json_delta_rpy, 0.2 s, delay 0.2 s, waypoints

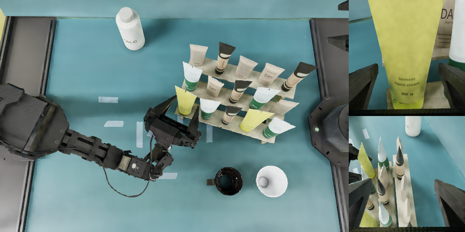R 90 -254 404, 33 80 -51, 92 -39 0, 62. L 53 -8 94, 89 -43 -14, -44 -90 0, 62. Camera -173 -2 778, 27 3 -96, 2 -100 -3

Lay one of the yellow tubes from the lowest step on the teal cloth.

{"right": {"position": {"x": -0.3, "y": 0.1, "z": -0.1}, "rotation": {"roll": 0.1, "pitch": 0.0, "yaw": 0.1}}, "left": {"position": {"x": 0.6, "y": 0.0, "z": -3.4}, "rotation": {"roll": 0.3, "pitch": 0.5, "yaw": 0.0}}}
